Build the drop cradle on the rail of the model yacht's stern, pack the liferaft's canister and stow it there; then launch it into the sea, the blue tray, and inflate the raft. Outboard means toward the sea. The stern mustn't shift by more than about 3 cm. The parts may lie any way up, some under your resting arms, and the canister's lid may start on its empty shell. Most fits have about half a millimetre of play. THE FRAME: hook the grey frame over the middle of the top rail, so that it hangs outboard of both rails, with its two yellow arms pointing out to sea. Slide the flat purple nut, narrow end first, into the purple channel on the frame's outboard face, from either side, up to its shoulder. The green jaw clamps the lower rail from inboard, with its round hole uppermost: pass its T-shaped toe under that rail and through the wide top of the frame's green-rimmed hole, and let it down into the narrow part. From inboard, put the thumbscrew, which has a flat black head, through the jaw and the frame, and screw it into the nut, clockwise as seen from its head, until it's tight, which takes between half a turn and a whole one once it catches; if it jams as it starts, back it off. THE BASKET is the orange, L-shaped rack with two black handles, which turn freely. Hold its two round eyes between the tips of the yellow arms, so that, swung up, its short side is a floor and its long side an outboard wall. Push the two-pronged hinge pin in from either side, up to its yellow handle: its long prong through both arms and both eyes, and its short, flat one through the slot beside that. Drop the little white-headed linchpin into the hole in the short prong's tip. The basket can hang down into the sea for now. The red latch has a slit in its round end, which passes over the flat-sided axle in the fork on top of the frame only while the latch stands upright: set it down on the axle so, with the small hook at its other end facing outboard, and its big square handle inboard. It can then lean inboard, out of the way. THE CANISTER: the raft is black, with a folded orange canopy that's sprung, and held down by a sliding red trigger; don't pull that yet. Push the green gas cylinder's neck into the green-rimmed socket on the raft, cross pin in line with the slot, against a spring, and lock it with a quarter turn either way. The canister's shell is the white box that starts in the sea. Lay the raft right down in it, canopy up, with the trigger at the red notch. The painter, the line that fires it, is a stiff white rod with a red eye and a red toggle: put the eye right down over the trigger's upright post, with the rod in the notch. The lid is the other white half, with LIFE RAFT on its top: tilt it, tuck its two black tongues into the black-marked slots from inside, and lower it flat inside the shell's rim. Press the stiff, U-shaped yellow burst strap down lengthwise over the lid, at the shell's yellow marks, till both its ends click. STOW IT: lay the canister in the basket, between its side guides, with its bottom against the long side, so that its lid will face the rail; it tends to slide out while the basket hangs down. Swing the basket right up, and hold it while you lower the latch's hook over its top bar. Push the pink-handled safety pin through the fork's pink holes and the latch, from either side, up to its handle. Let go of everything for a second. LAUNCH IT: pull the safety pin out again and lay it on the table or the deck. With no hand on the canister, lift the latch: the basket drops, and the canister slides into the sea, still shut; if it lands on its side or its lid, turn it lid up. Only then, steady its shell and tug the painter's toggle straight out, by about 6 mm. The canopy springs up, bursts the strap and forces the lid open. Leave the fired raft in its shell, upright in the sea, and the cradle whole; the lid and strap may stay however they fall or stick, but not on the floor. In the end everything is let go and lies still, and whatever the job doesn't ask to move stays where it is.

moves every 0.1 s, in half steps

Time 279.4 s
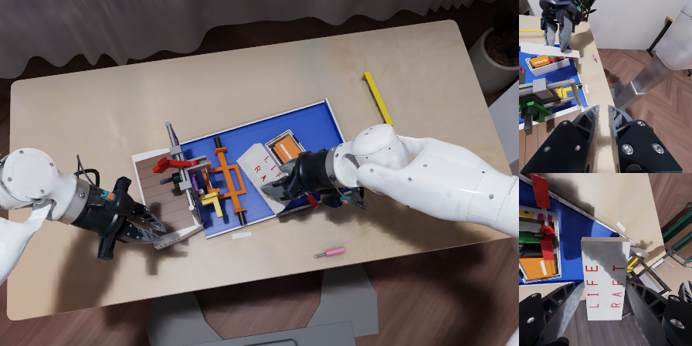C572 R506716318434574511443460428061e605634268 L454703284567572481492482402011e393645220

R545522555486512470490
R544524557484512469490
R543526555484510469490
R525516536493506481490
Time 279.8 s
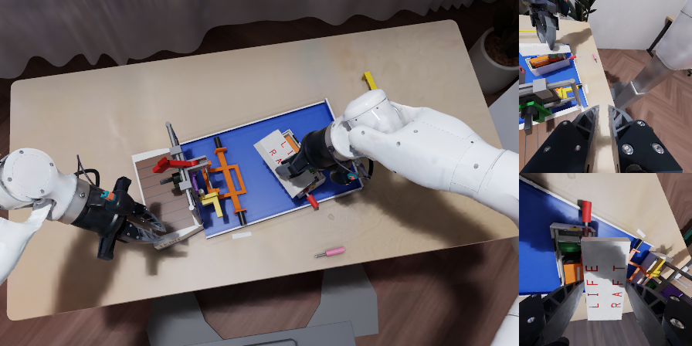C572 R514721328451587507431466436061e598632273 L454703284567572481492482402011e393645220

R520516527492506483490
R527522526489508480490
R526520532491508480490
R516514518494506489490
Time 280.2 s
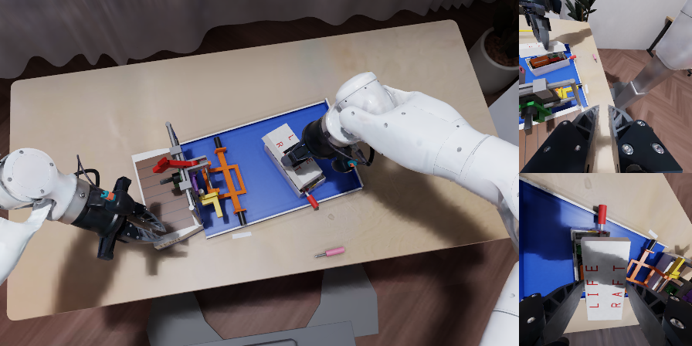C572 R518724333462593503424471441061e591631277 L454703284567572481492482402011e393645220

R509518509495504491490
R510526503494504489490e465484515
R508524503494504489490e461480517
R509518507497502492490
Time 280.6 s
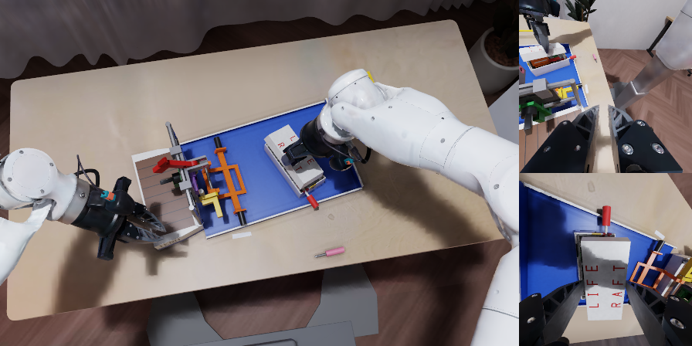C572 R519728334468595501421474444061e585629279 L454703284567572481492482402011e393645220

R507516505497502493490
R506518501495502493490
R506518501495504491490e468488510
R506516503497504493490e466484509
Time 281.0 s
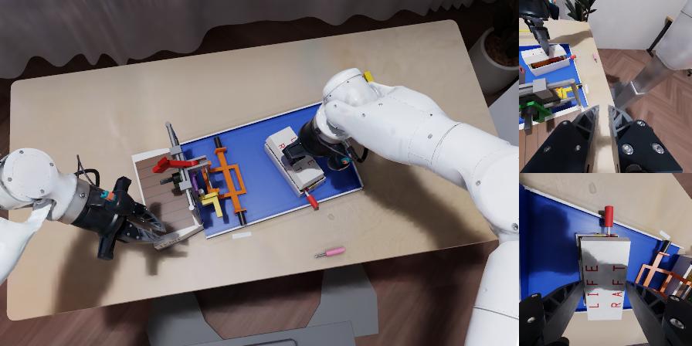C572 R520731334472596499419476446060e582629281 L454703284567572481492482402011e393645220

R505506505
R504502503
hold
hold
R502504500496498497490
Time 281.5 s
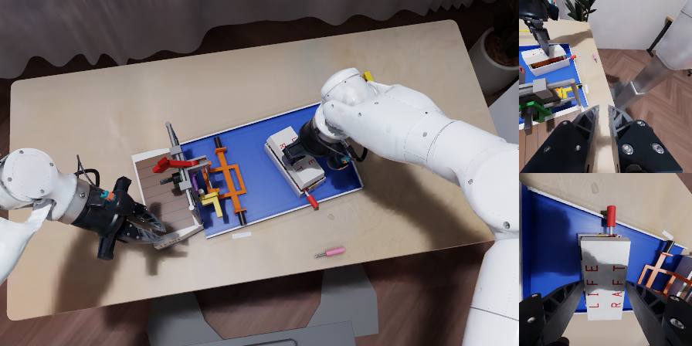C572 R520731335474596498419477446060e579628281 L454703284567572481492482402011e393645220

R500506500492498497490
R498510500
R500510498e477490505
R502508498e477484505
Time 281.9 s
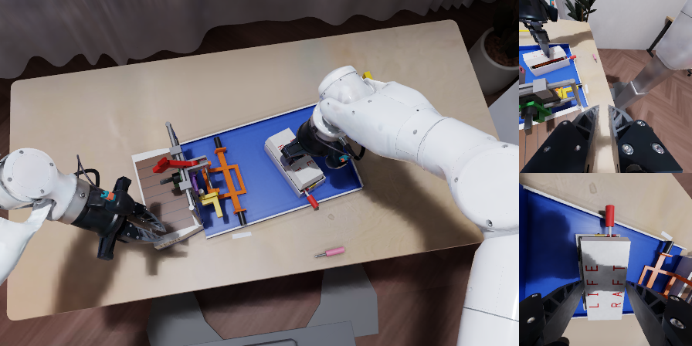C572 R520733335474596496419476447060e576628282 L454703284567572481492482402011e393645220

R506506501
R502504502
R498504502
R498504502
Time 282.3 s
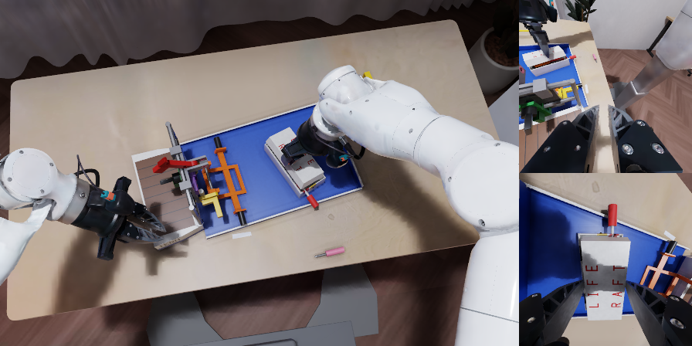C572 R520733336475597496419477447060e574627283 L454703284567572481492482402011e393645220

R498504500e477490503
R500506500e475488503
R504506501
R502504500
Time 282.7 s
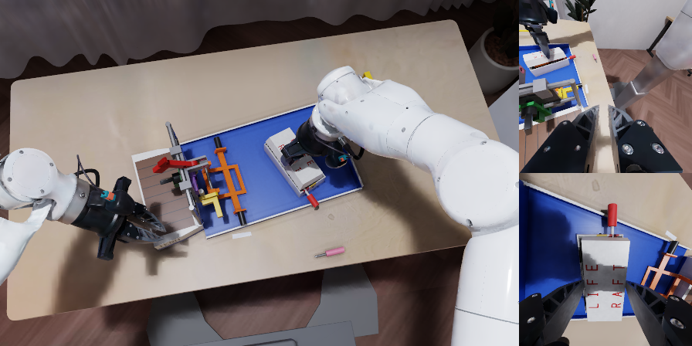C572 R520734336475597496419476447060e571626283 L454703284567572481492482402011e393645220

R500504498502500500490
R500506498504500503490
R503506496
R504502499e494488499
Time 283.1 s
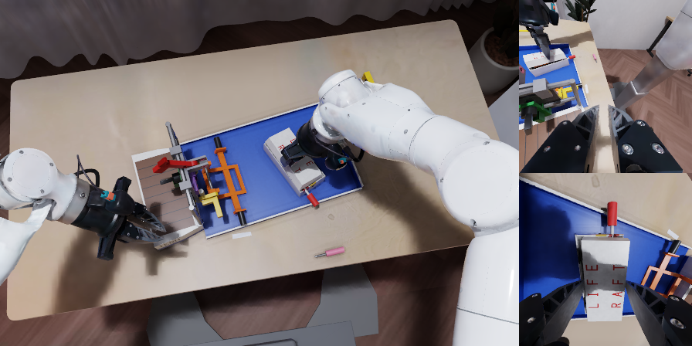C572 R520735336473596498419476446060e572625283 L454703284567572481492482402011e393645220

Re492488501
hold
hold
hold
R500502500501498496490
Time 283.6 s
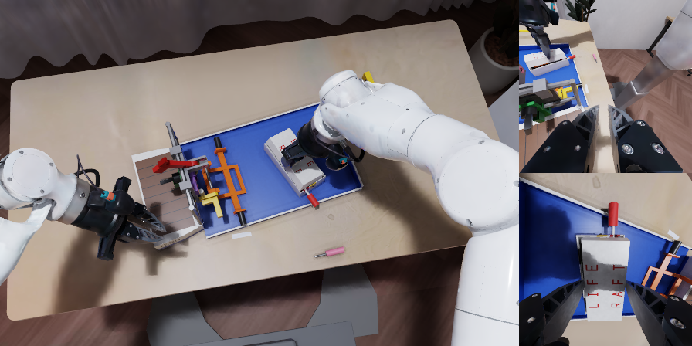C572 R520735336474596498419477446060e571625283 L454703284567572481492482402011e393645220

R501502504501494490490
R501504504504496486490
R499504504508498487490
R498504500510500487490
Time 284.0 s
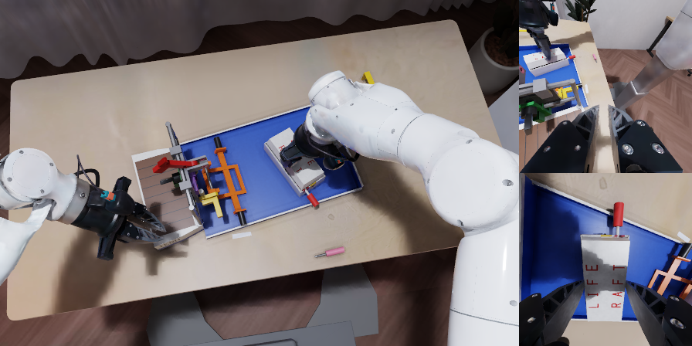C572 R520736336483598501418486444060e567623283 L454703284567572481492482402011e393645220

R496504497510500485490e474478500
R497506495510498485490e468478499
R496506497510498483490
R498504498505500491490
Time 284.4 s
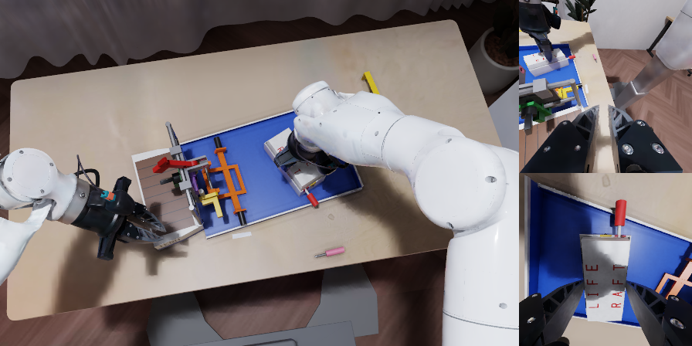C572 R520737336492599508418498443060e562620283 L454703284567572481492482402011e393645220

hold
hold
hold
R500500498500500500514
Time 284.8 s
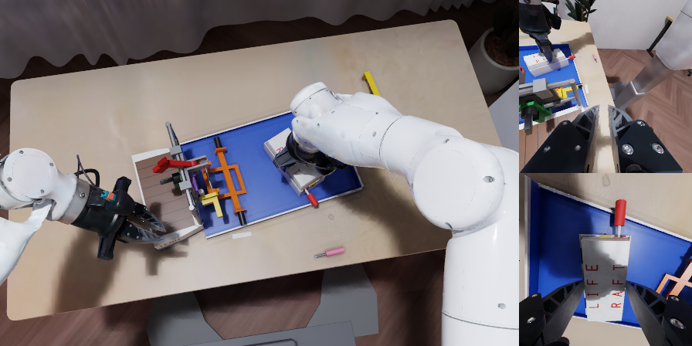C572 R520737336493599508418499443061e562620283 L454703284567572481492482402011e393645220

R500500498500500500511
R500500500500500500509
hold
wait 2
R502484500
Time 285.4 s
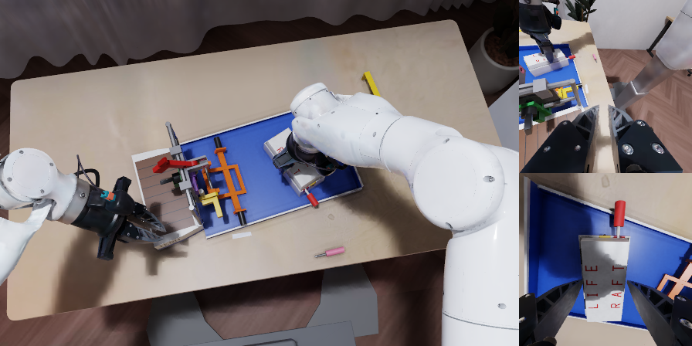C572 R520737336493599508418498443070e562619283 L454703284567572481492482402011e393645220

R502470498
R503462496
R503462496
R500476498
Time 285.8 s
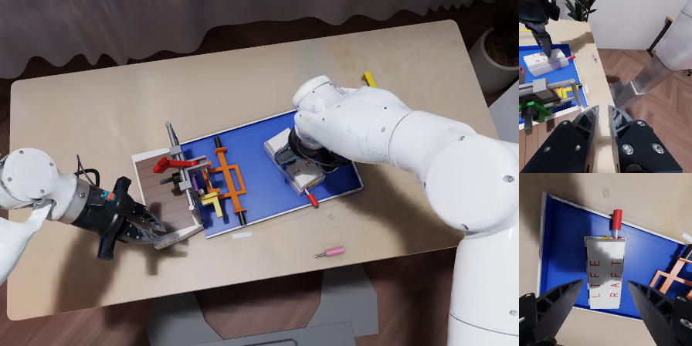C572 R520730335493599508418499443070e564615282 L454703284567572481492482402011e393645220

R498492500
hold
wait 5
R521504511506502503500
R539506524513506508500
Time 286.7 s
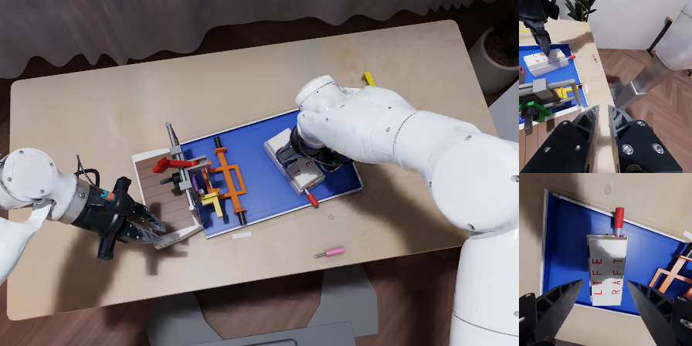C572 R522730337491599511417499444070e566614282 L454703284567572481492482402011e393645220

R558506535517510510500
R563506537517510510500
R565506538517510510500
R565508538519510511500
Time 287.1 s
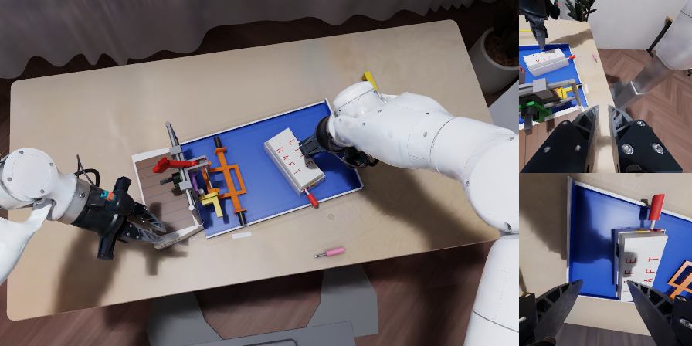C572 R534731345484595525414499450070e576615280 L454703284567572481492482402011e393645220

R565508538519510511462
R566510536517510510462
R564510535517510509475
R565510538519512509493e548528487
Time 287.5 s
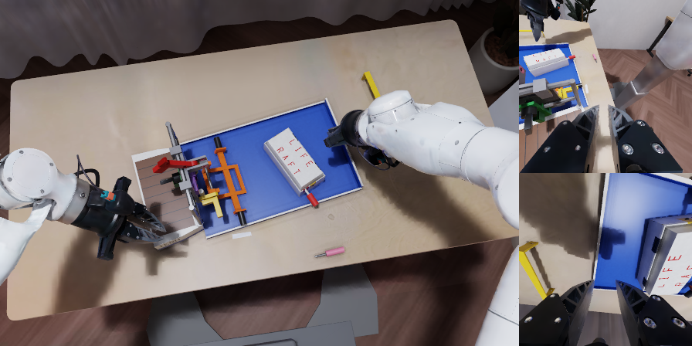C572 R546733353480590539411499455033e585618278 L454703284567572481492482402011e393645220

R565508540519510509500e546530487
R567508540519512509500
R565508542519510507500
R565510538517510507500
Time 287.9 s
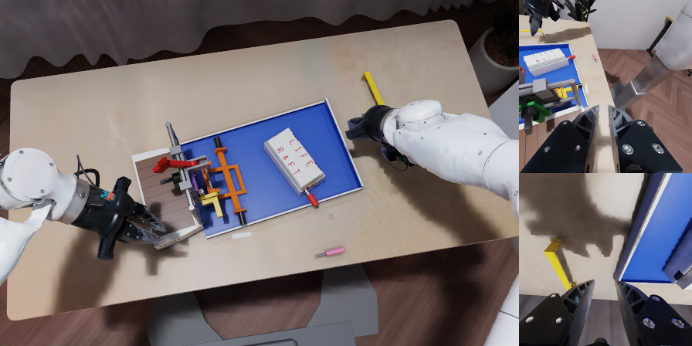C572 R558734362477582553408499462032e592624276 L454703284567572481492482402011e393645220

R562508535518510505500
R554508530516508504500
R541508522512506504500
R524504514506504501500
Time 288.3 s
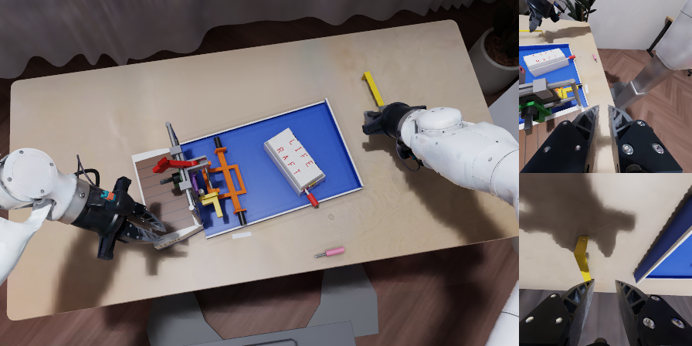C572 R568735367478576561406500467032e595629275 L454703284567572481492482402011e393645220

R518502513506502501500
R518500515508502501500
R522502513506502501500
R517500510
